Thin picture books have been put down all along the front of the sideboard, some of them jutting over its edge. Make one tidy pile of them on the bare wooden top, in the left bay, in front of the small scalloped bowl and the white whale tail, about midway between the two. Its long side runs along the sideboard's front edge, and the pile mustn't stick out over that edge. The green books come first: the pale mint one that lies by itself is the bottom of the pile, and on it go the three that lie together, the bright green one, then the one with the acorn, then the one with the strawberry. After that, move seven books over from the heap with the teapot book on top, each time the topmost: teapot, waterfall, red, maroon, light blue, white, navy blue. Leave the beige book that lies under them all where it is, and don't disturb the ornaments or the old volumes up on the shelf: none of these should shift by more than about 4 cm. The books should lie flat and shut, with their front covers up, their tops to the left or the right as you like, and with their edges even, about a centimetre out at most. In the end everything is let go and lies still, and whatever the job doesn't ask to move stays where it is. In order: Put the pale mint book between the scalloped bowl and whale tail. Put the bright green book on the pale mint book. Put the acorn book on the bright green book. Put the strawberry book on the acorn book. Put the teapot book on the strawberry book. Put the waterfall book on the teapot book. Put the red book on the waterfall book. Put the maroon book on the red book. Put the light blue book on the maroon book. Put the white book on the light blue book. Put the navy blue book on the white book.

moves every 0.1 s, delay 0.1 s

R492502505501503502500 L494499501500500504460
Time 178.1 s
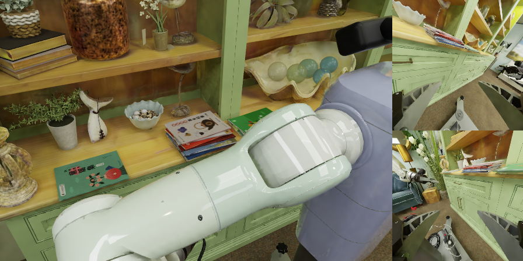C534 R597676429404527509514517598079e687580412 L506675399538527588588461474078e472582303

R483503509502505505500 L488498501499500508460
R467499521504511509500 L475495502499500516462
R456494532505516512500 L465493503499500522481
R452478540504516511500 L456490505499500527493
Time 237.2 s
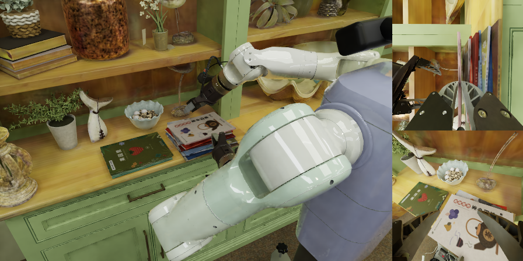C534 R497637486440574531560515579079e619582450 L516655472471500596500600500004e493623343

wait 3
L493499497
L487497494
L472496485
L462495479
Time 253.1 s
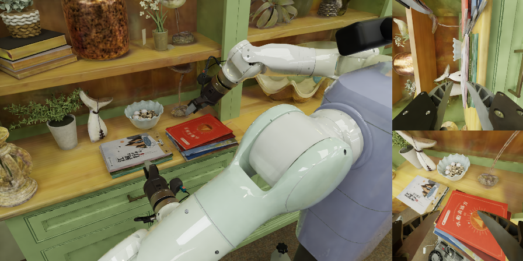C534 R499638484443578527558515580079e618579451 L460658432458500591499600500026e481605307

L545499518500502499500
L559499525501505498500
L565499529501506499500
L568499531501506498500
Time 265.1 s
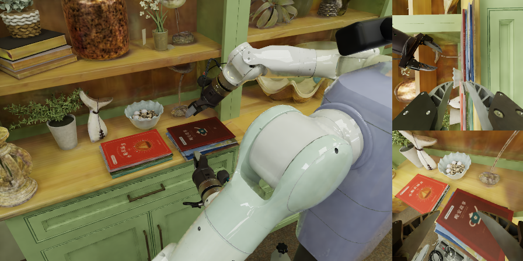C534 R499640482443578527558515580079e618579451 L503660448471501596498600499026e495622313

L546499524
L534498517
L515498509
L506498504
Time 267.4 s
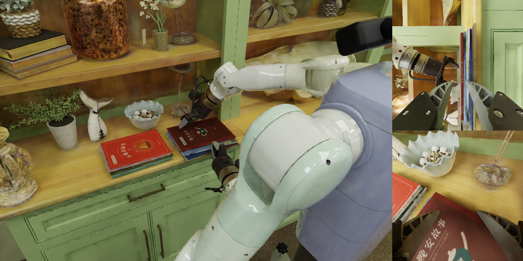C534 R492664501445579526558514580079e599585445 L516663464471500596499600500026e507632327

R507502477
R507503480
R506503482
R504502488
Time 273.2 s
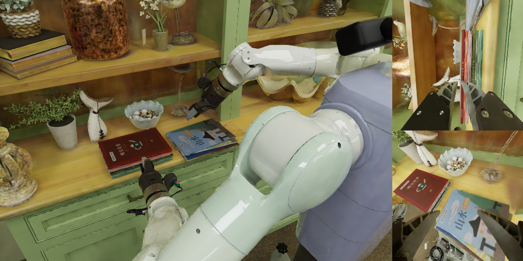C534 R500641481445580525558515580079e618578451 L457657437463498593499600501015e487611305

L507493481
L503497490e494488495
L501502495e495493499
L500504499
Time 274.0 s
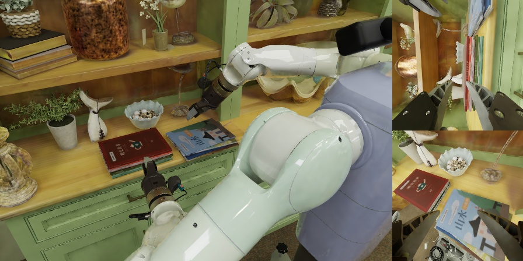C534 R500641481445580525558515580079e618578451 L460654431463499593500600501026e485605300

L499502499
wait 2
L507502501
L515502502
L533503507
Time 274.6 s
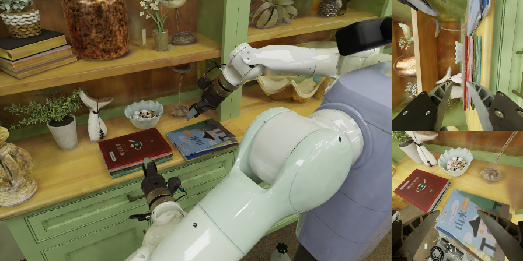C534 R500641481445580525558515580079e618578451 L460655431463500593499600500026e485606300

L546504512500502499500
L560505519500503499500
L565503524501503499500
L568503528502504498500
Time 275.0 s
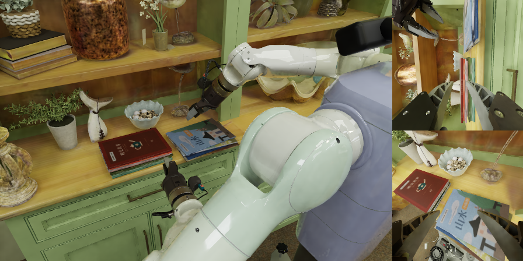C534 R500641481445580525558515580079e618578451 L478657436464501593498600498026e489613303

L567503529502504498500
L566504530501503499500
L566504531501503499500e522527533
L559503529501503499500e522523532
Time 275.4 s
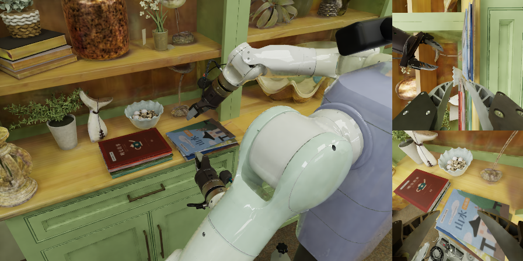C534 R500641481445580525558515580079e618578451 L504660447468501595499600499026e498624311

L552502527
L536501519
L526499514
L511499507
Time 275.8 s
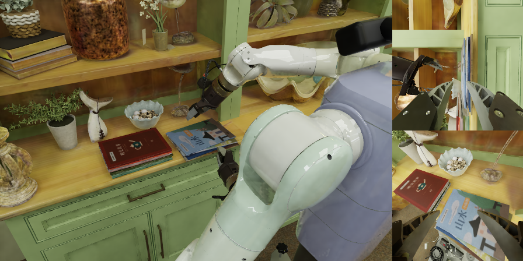C534 R500641481445580525558515580079e618578451 L521661455470500595499600499026e505631321

L505498503
L500498501
L500498501
L501498501
L501498501
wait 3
R495504507 L499501502
R490507515 L498503503
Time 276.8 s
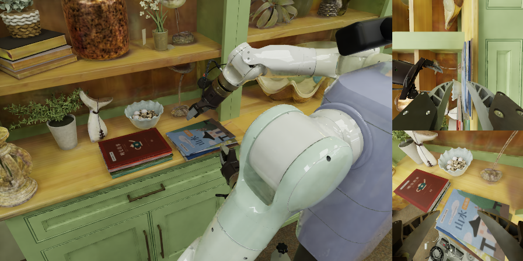C534 R500641481445580525558515580079e618578451 L523661456470500596500600500026e507632323

R482517528 L496507507
R477526536 L493508511
R478536538 L492506515e509504506
R480541536 L492504516e509504507
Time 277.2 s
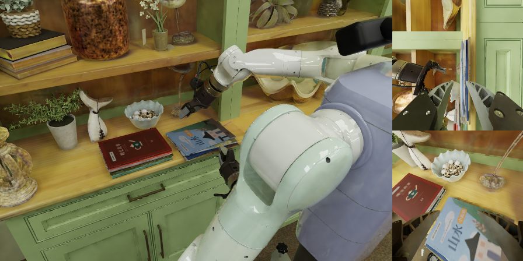C534 R491648493444579525557515581079e607580449 L522664460471500596499600500026e508632325

R487542524 L493503512
R494539515 L495502509
R499528505 L497500505
R502519500 L498500502
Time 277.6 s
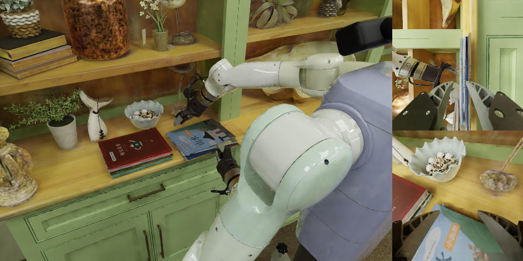C534 R486662501444579525557515580079e593584443 L520664464471500596499600500026e510633327

R504508494
R506504489
R508501484 Le505502495
R510500482 Le506502495
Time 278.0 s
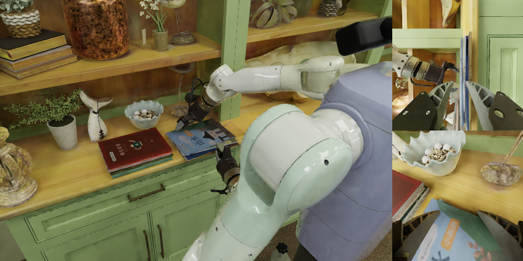C534 R488666500445580525558514580079e594585443 L520664464470500596499600500026e510633328

R510501479
R510502479
R509503481
R508504483
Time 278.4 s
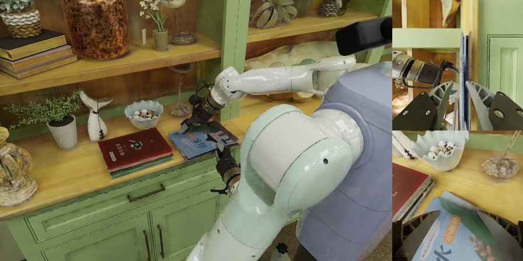C534 R492665493444579526558514580079e604586446 L520664464470500596500600500026e511634327

R505503488
R503502493
R501488497 L500501500500501500474
R500474499 L500502500500501500474e506502496
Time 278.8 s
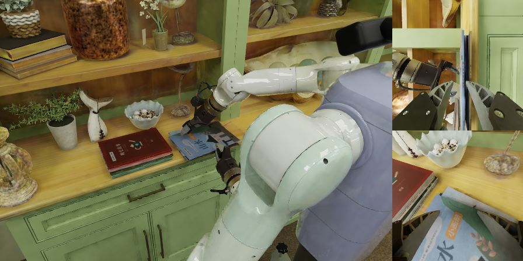C534 R494664490445579525558515580079e607586448 L520664464471500596500600500020e512634327

R501457496 L499499499500500500487e505502496
R505449491 L499496499
R512457477 L500492500
R518467468 L500489500
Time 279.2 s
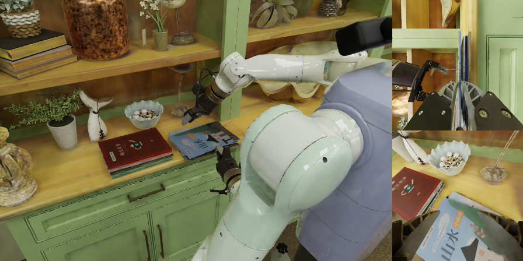C534 R496649487445580525558515580079e611581450 L520665464471501596500600499005e513634326

R513484474 L501490500
R505492488 L501492501
R502498497 L501494501
L500495501
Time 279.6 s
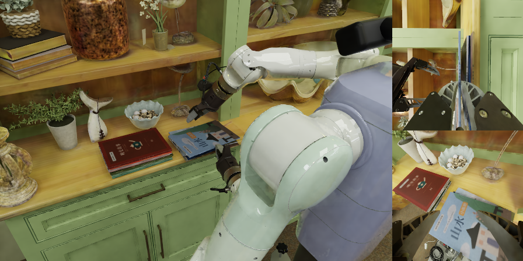C534 R500643479445580525558515580079e618580451 L520663464471501596500600499005e512634325

L501496501
L501496501
L501496501
L501496501
L500497500
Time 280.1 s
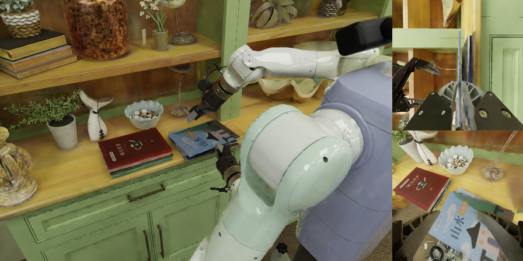C534 R500643479445580525558515580079e619580451 L520662464471501596500600499005e512634325

L500499500
hold
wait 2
L498493500
L497486499
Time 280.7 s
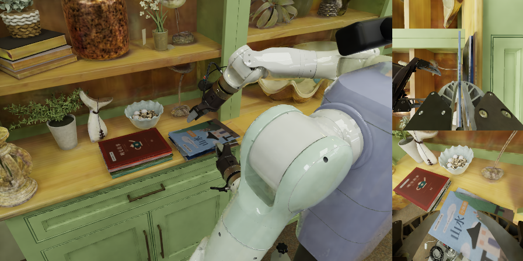C534 R500643479445580525558515580079e619580451 L520661464471500596500600500005e511634325

L482475495
L469471490
L448476484
L438484479500501500497
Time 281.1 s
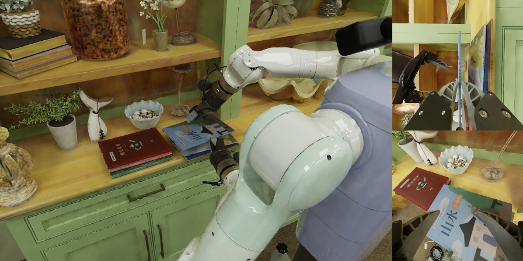C534 R500643479445580525558515580079e619580451 L512652462472500596501600500005e504630320

L431494474500501501497
L430497473500501502497
L431504473499501502497
L431507472499501502497
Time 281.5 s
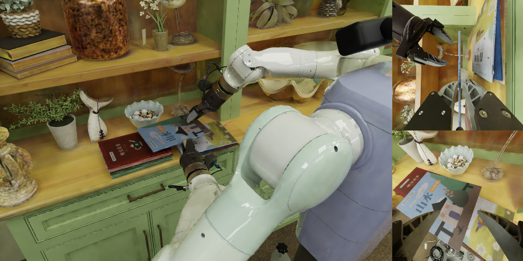C534 R500643479445580525558515580079e619580451 L487649453475499597501600501005e492619310

L434510471499501501497
L437511472499501501497e481473491
L449511477499501501497e485480496
L461510483
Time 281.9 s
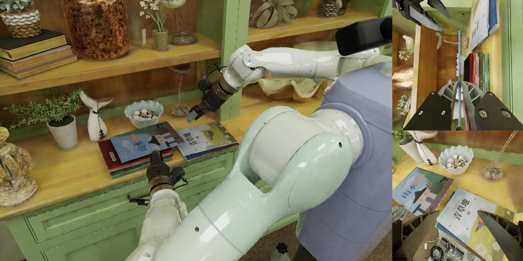C534 R500643479445580525558515580079e619580451 L464653442478499598501600501005e485609304

L480511491
L491512497
L499509500
L501507501
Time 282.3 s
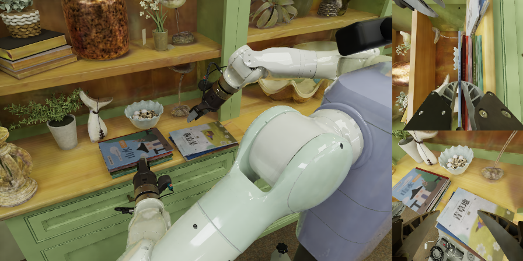C534 R500643479445580525558515580079e619580451 L456657439478500598500600500005e484608305

L500506500
L500506500
L502506495499500500519
L504505490499500500519
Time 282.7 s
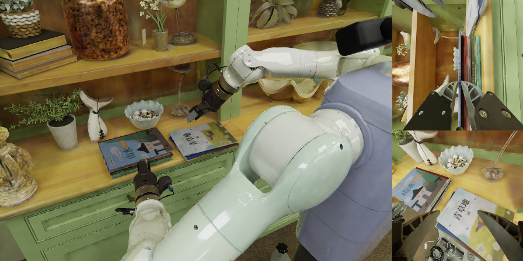C534 R500643479445580525558515580079e619580451 L457658439478499598500600501007e485609305

L505505488499500500514
L504503489
L501502493
L500502496
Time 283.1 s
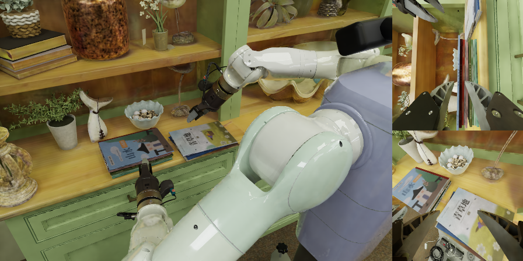C534 R500643479445580525558515580079e619580451 L458659436479499598499600501022e485608303

L496501504499500499478
L494501509499500499478
L491499513500499500490
L491500514
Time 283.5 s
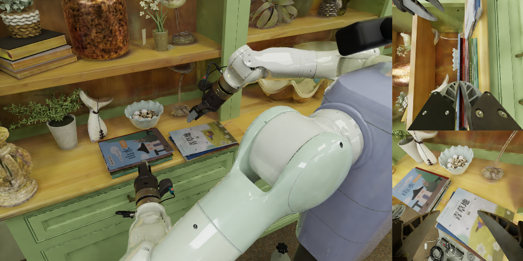C534 R500643479445580525558515580079e619580451 L457658438479500598499600500000e484608304

L494500511
L496501506
L500502499
L502502495
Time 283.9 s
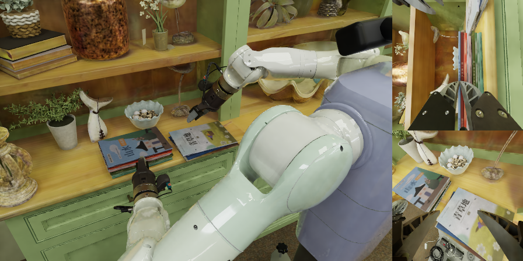C534 R500643479445580525558515580079e619580451 L455658441478499598499600501000e484609306

L509496483499500499526
L513490473499500499526
L511490475499500500519
L507492481
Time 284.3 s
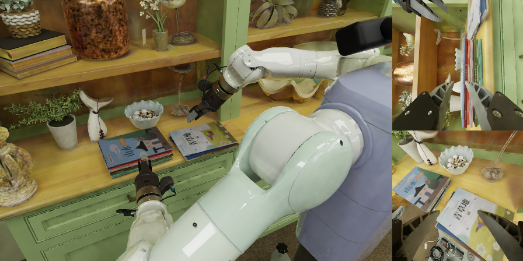C534 R500643479445580525558515580079e619580451 L459655435478499598500600501025e483605302

L503495490
L501500496
L499502499
Le497497502
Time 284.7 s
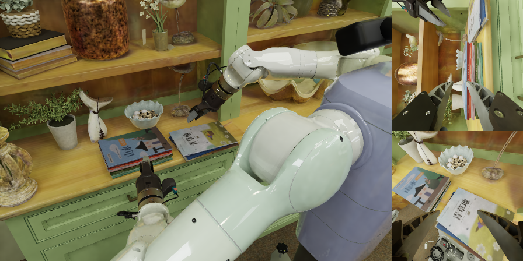C534 R500643479445580525558515580079e619580451 L460653432478500598500600500026e482601299

Le497497502
hold
hold
hold
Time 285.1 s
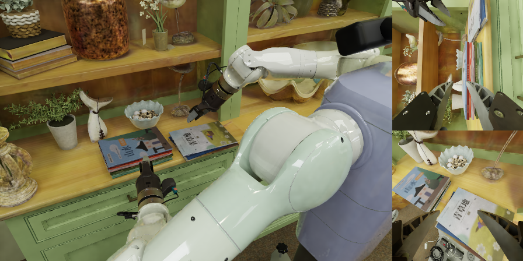C534 R500643479445580525558515580079e619580451 L460653431478500598500600500026e482600299

hold
hold
hold
hold
hold
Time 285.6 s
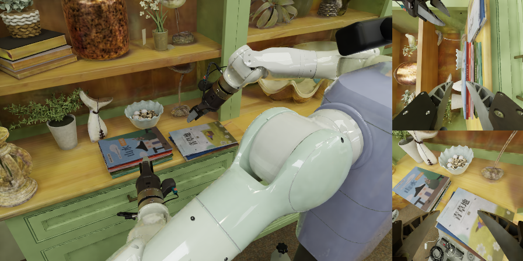C534 R500643479445580525558515580079e619580451 L460653431478500598500600500026e482600299

L507500501
L514501502
L532504507
L544508511
L558509518500500498500
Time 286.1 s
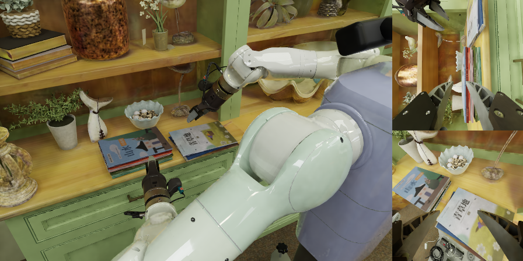C534 R500643479445580525558515580079e619580451 L467654433477500597498600500026e483603300

L563509522501498498500
L568507527502498498500
L567507528501498498500
L566506530501499497500e525535530
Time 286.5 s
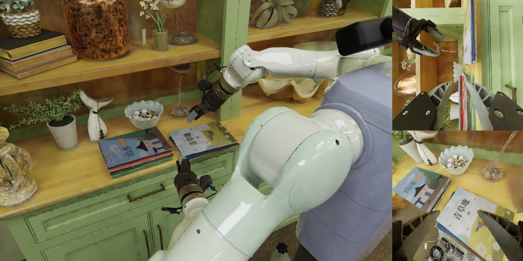C534 R500643479445580525558515580079e619580451 L490658441474500596498600499026e491615305

L566506531501499497500e527533534
L558506529
L552505526501500499500
L535504518
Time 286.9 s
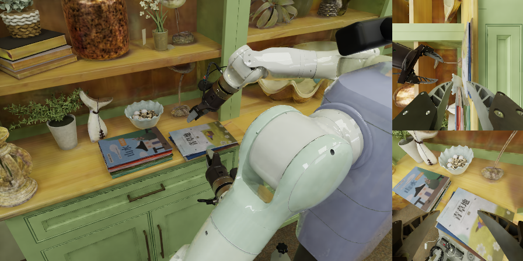C534 R500643479445580525558515580079e619580451 L513661452472500596499600499026e501627316

L525503512
L511501506
L505500503
hold
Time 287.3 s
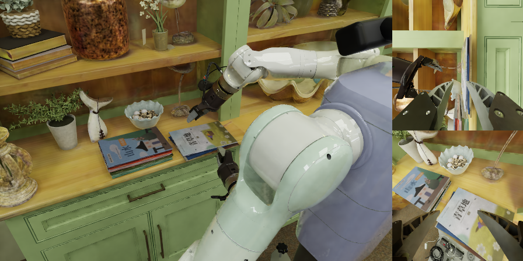C534 R500643479445580525558515580079e618580451 L521662456472500596500600500026e506631321

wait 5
R496503508 L499501501
R493507516500499499500 L498503502
R489517531499499497500 L496506505
R486525541498500496500 L493507508
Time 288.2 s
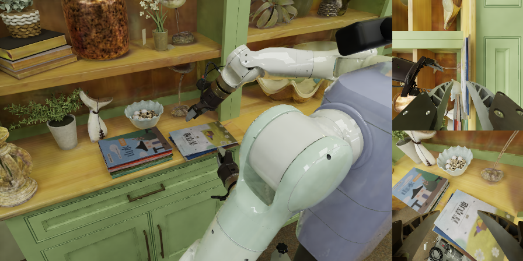C534 R498644484445580524557515581079e615580450 L520663456472500596500600500026e507631322

R486534544498501495500 L492506512
R487539540498501496500 L492504514e508504507
R492540527499501497500 L494501512e508504505
R499539517500501497500 L496500507
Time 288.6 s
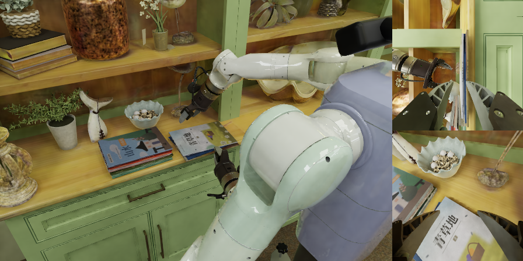C534 R492657499448583521557515581079e598581446 L518665461472500596499600500026e508632324

R501529505 L499501503
R502519499
R503509494
R504505489
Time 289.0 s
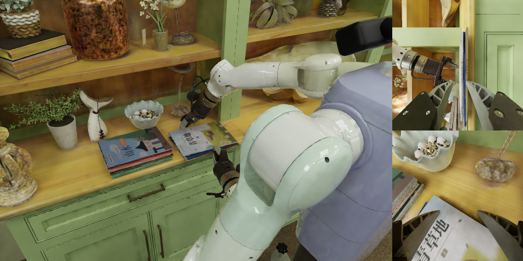C534 R492666501450584522558513581079e592584442 L517666462472500596500600500026e509633325

R505501484
R506500481e521496510
R506501480e519495509
R508503481
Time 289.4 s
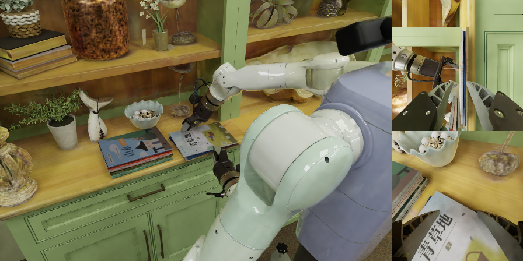C534 R494666496450583522558514580079e599584445 L517666462472500596500600500026e509633325

R507503483
R506504484
R503503489
R502502493
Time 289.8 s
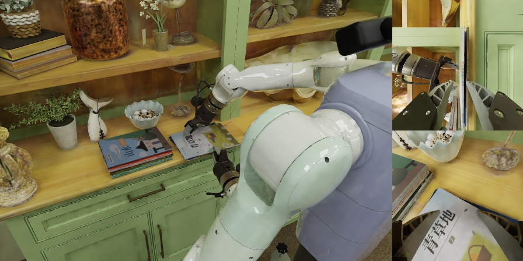C534 R496666491450583522558513581079e604583447 L517666462472500596500600500026e509633325

R501487497 L500501500500500500474e506502498
R500473499 L500502500500500500474e506502498
R501451494 L500500499500499499487
R505439485 L500495500
